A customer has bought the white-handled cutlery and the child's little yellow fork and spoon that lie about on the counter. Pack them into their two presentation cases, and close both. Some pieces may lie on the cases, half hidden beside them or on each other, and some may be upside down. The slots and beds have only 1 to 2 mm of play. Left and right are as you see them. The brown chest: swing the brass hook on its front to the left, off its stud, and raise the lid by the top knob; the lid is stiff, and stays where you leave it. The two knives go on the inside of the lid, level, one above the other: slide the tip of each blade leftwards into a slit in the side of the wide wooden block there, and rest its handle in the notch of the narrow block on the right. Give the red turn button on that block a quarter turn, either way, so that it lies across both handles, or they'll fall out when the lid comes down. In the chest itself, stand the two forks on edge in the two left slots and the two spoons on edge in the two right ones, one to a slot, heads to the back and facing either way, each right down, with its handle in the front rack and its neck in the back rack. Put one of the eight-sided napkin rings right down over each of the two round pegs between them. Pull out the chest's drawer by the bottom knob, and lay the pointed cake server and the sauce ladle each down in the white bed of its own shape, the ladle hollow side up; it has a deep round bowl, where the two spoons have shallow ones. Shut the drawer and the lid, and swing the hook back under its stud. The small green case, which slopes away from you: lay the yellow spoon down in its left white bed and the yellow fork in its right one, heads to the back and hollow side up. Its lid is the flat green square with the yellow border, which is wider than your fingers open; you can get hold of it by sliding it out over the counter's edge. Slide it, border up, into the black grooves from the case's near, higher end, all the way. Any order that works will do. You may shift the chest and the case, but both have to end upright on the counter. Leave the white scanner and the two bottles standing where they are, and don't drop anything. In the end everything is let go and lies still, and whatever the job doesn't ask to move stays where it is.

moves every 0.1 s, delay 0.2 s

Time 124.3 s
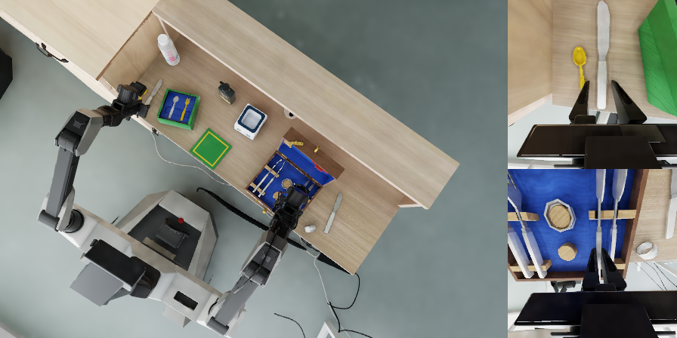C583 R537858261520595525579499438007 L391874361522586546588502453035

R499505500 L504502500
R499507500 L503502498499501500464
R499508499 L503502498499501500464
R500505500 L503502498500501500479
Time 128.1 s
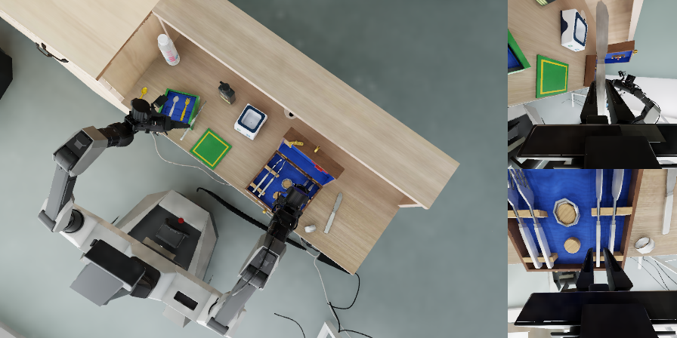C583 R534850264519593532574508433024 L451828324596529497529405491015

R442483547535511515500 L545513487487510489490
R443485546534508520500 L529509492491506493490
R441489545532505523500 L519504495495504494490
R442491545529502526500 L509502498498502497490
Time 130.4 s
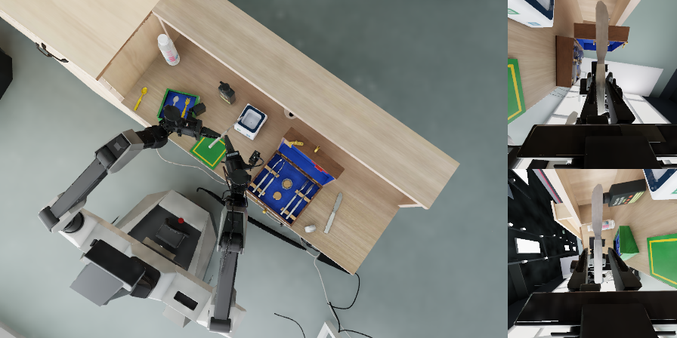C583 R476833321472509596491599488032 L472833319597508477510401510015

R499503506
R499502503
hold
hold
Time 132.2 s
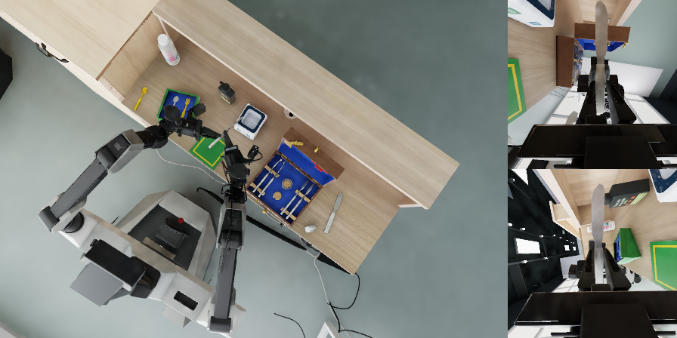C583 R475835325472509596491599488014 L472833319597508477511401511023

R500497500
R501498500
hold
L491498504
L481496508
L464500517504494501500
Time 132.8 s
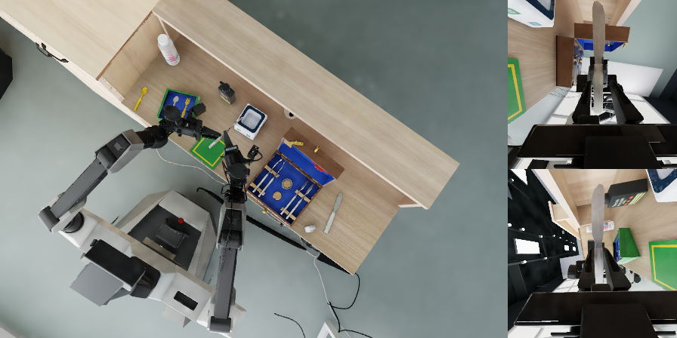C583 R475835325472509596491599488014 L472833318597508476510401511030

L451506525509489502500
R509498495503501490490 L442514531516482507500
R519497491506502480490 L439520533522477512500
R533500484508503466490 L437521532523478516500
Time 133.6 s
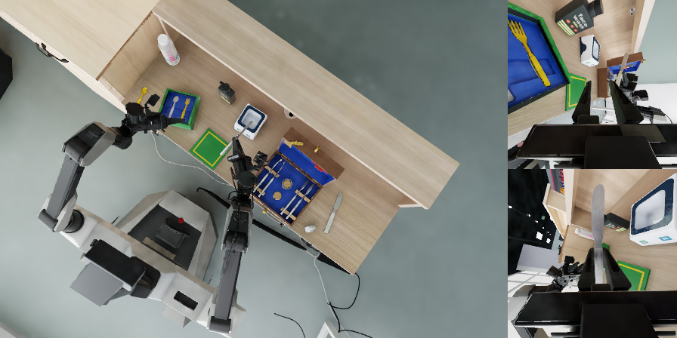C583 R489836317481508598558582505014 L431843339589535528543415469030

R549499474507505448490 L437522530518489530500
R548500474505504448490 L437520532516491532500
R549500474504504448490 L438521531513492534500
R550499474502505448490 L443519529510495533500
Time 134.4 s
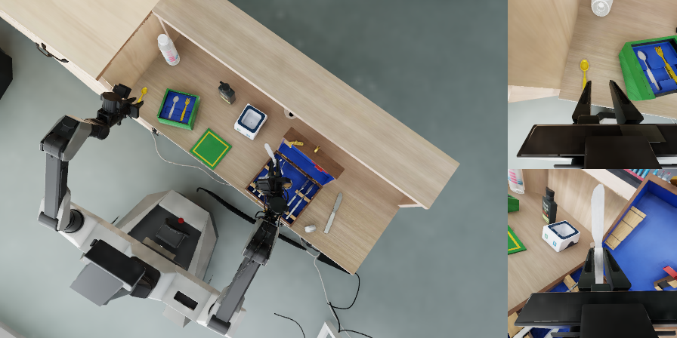C583 R525836298501506600578437502014 L386858362531570564592496460030

R547502473495506449490 L494517502499499503500
R541503482495504460490 L498509501
R537504490495503471490 L498504501
R526501500498502485490 L498501501
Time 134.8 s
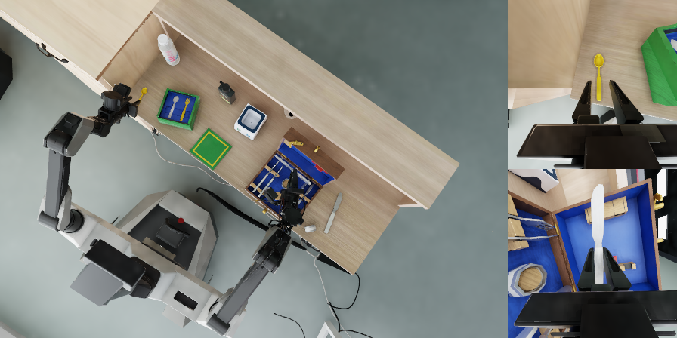C583 R542836290511506599516401504014 L383865362526573563592502460030

R516502506
R507502506
R502502502
R500502500
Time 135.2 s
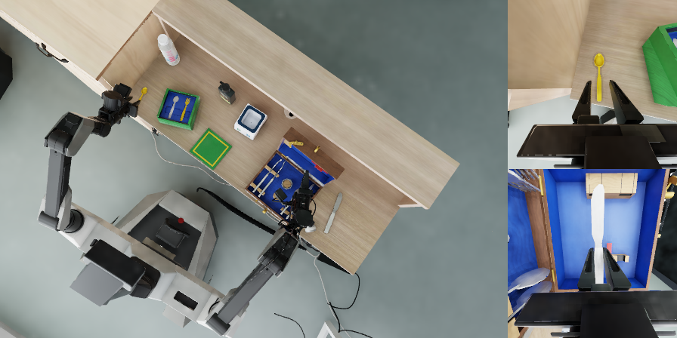C583 R549836291514505599503400505014 L383865363526573564592502460030

hold
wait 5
R501501505 L501507498499500499500
R502501511500501501490 L501514496
R505501513500502501490 L502519498499501499500
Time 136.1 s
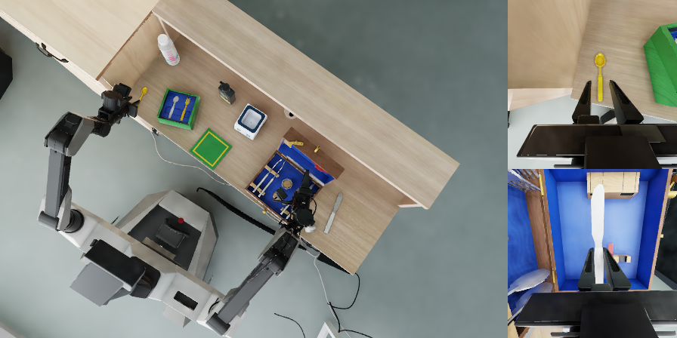C583 R550836291513506599503400505014 L383866363526572564592502461030

R505502513500502500490 L503519500
R505501511500503500490 L503516503
R504501510 L504512505
R501500506 L503506504
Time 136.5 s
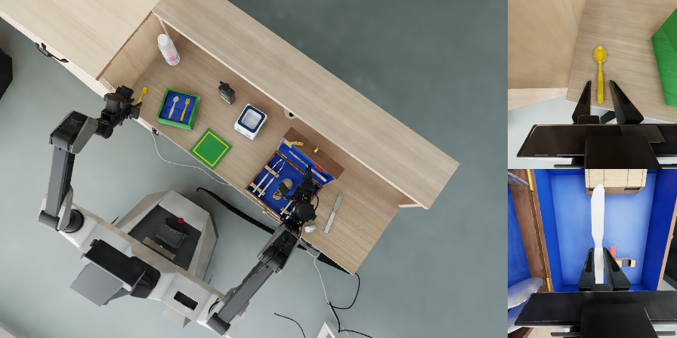C583 R552837296517506598504400505014 L383873363526573563592501460030

R500500502 L502502501
L501500500500501500470
L501501499500501500470
L501501499499501500484
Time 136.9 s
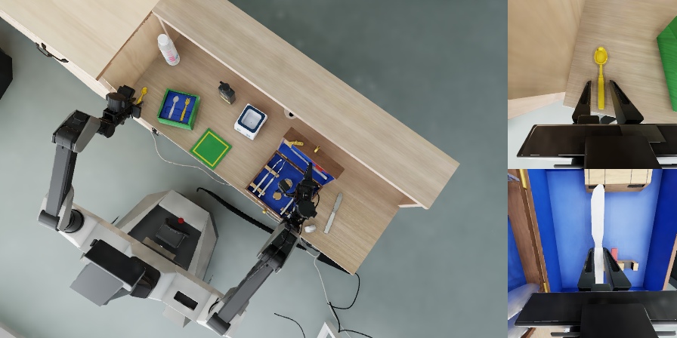C583 R552837297517506598504400505014 L384874364527572564592502460016

L501501499499500500491
L501501499499500500491
L500501499500500500491
L502489499
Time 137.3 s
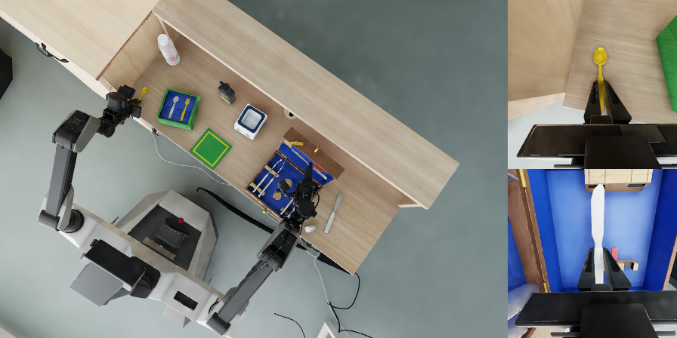C583 R552837297517506598504400505014 L384874364527573563591501460009

L503477500
L519461505495495502491
L535450511491491503491
L562450503494494502491
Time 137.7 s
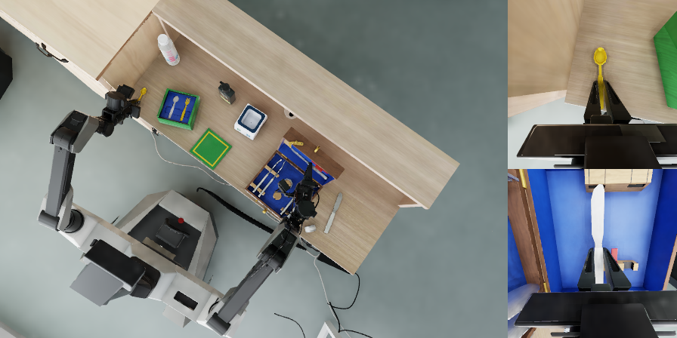C583 R552837297517506598504400505014 L383871363521578559593502464009

L572460491495495501491
L572473479494497501491
L566480477495498502491
L547495482498498501491
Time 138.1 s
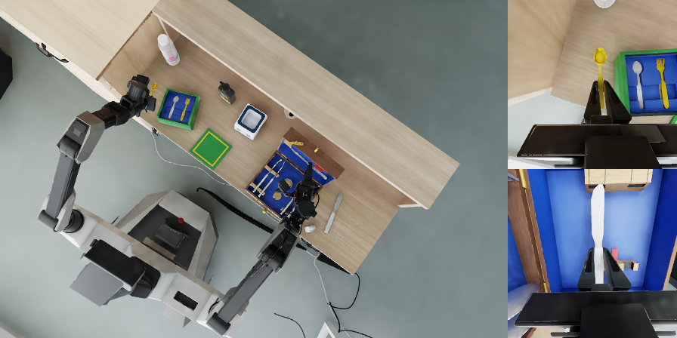C583 R552837297517506598504400505014 L407855360512585551597501474009

L533508486500499499491
L514517490
L503516495
L501506499
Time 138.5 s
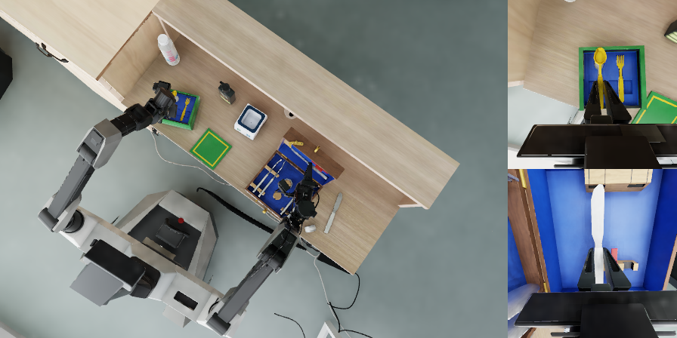C583 R552837297517506598504400505014 L421857354511587549597502476009

hold
L501497501
L501497501
L501497501
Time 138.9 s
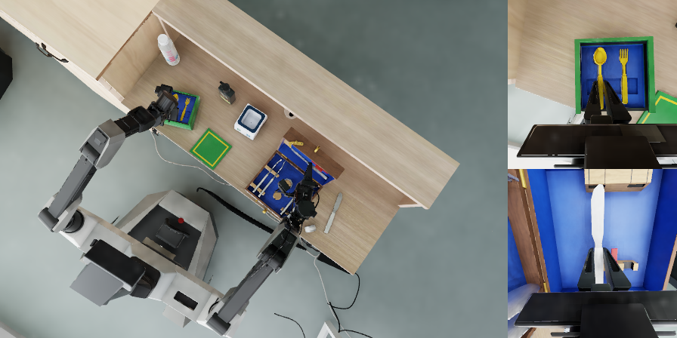C583 R552837297517506598504400505014 L420860354510587548597502476009

L501497501
L501498501
hold
hold
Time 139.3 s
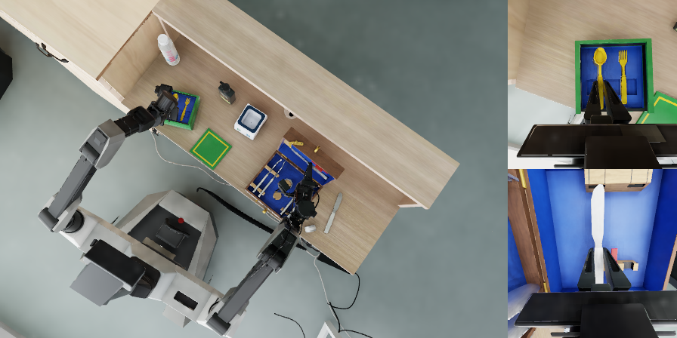C583 R552837297517506598504400505014 L420859354511586549597502476009

hold
R502501501501501500490 L500503501
R504501502 L500507502501499499491
R504502503 L500508501
R504501503 L498510498
R503501503 L498507498
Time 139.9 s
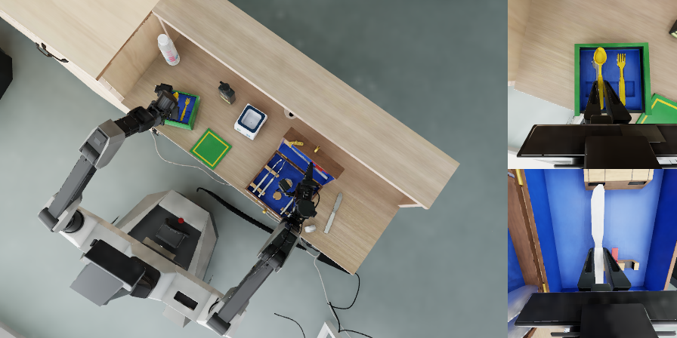C583 R553837298518505598504400504014 L421859355512585551597500477009

R503502503 L499504499
R502502502
R501501500
R501501500
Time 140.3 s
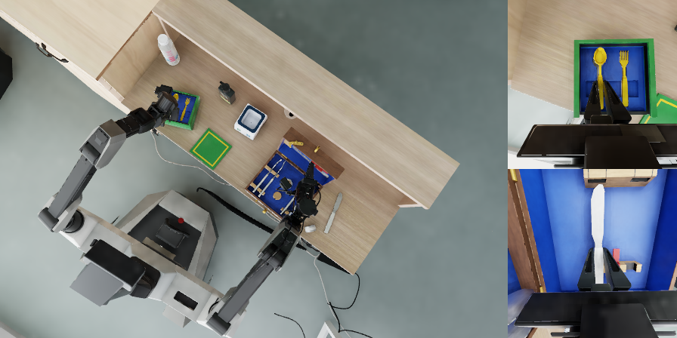C583 R554837299518505598504400504014 L421861354511586551597501477009

hold
hold
hold
hold
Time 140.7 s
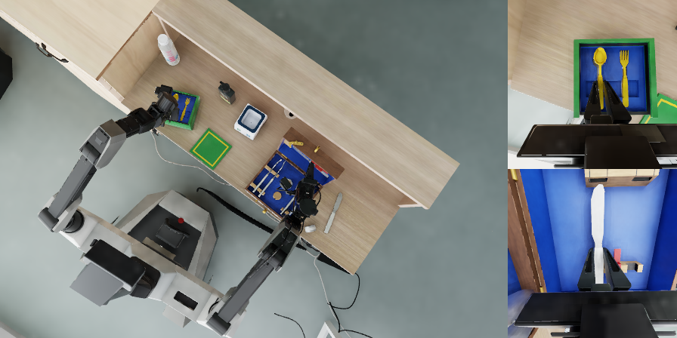C583 R554837299518505598504400504014 L420861354511586550597501477009

hold
R498500501 L500502499
R496500503 L500504499
R495500504500500499490 L499505499
R494500505 L499505498
R495500504 L499504499
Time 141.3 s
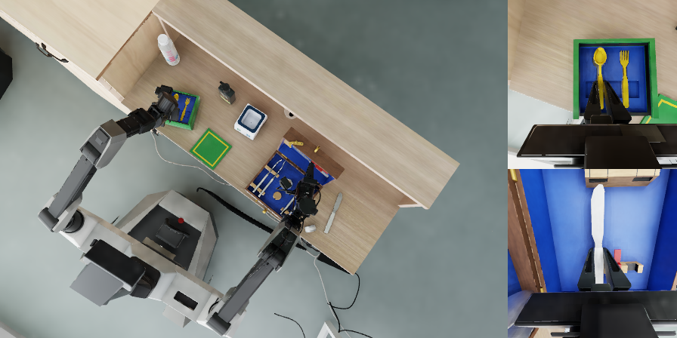C583 R553837300518505598504400504014 L421862354511585551597501477009

R495500504 L499504499
R495500505499499499490 L499505499
R494500506 L499506499
R493499507500498500490 L499505499
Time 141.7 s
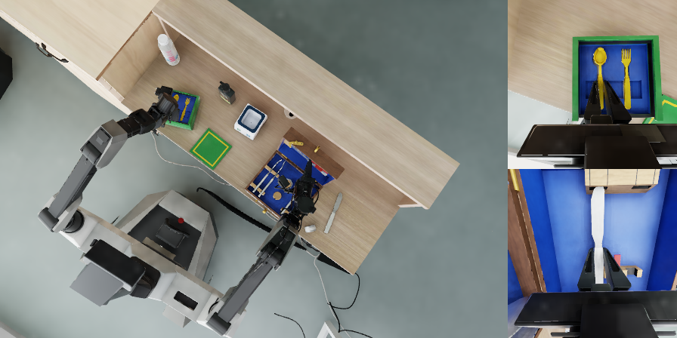C583 R552837301518505598503400505014 L420863354512585551597500477009

R492499508500497500490 L499505499
R493500507 L499505498
R494500506500498500490 L499505498
R496501504 L499505499
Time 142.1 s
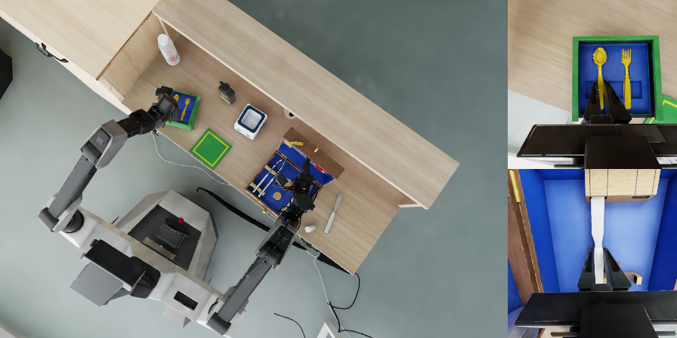C583 R550837304516506599504400505014 L420863354512585551597500477009

R497500502 L499505499
L499504499
L499504499
L499504499
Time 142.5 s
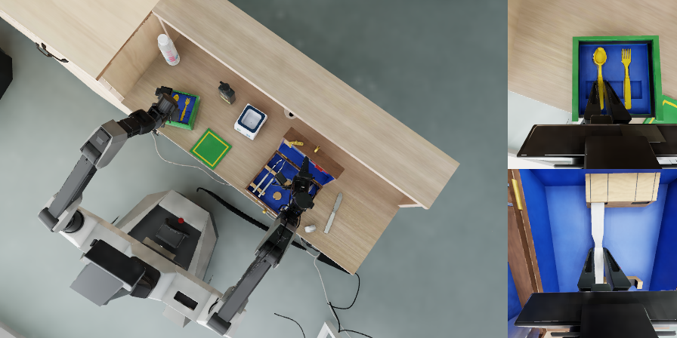C583 R549837305515506599504400505014 L420863354512585551597500477009

L499504499
L499504499
L499504499
L499504499
L499504499
L499504499
L499504499
L499504499
L499504499
L499504499
R500500500500500500514 L499504499499500501514
R500500500500500500514 L499504499499500501508
R500500500500500500511 L499503499
hold
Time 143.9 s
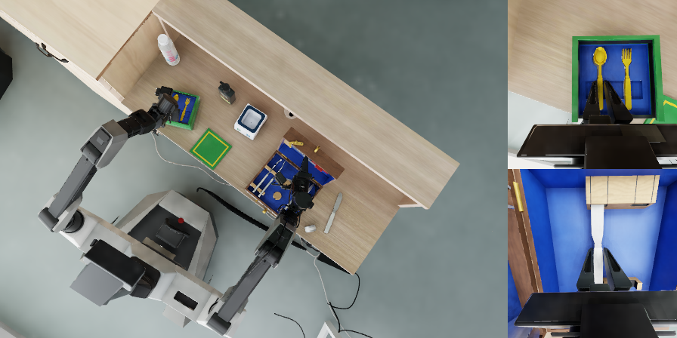C583 R549837305515505599503400505026 L421865354511585551597501477018

hold
hold
hold
L500492499
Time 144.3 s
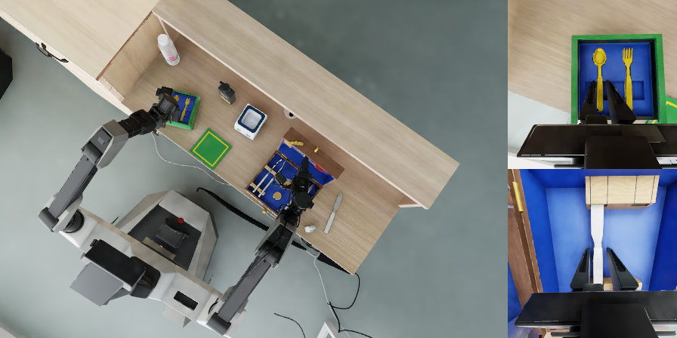C583 R549837305515505599503400505027 L420865354511585551597501477017

L501486498
R497498495 L502484500
R494495491 L503484502
R491496479500501501500 L506477502503500497500
R490492469501502501500 L507471502503501497500
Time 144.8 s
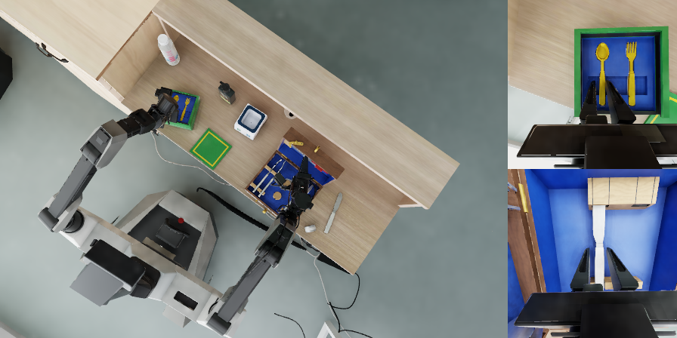C583 R547839303515507599504400506027 L419863352509587548597503477017

R507494457496509519500 L525468488508509495500
R525494450492516535500 L544468473512516493500
R539487447491521538509 L558470459513520493540
R542485448491522539509 L560471457514520493540
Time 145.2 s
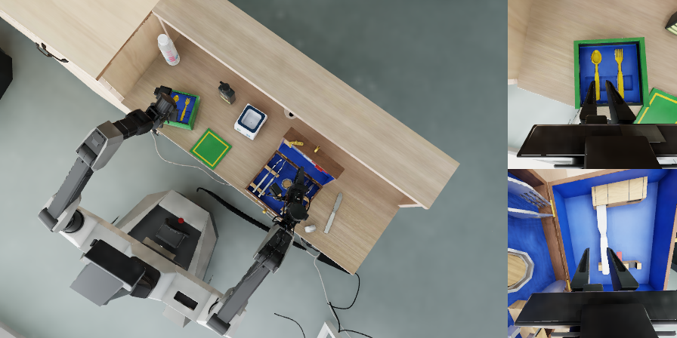C583 R547840288521519596532406512027 L426854349518583553595500468017

R541494448492523539505 L557486458513518493530
R541503449494525539500 L556501457510517494511
R540521450495527538500 L548520463507511496500
R540535451495529536500 L540532470505506497500
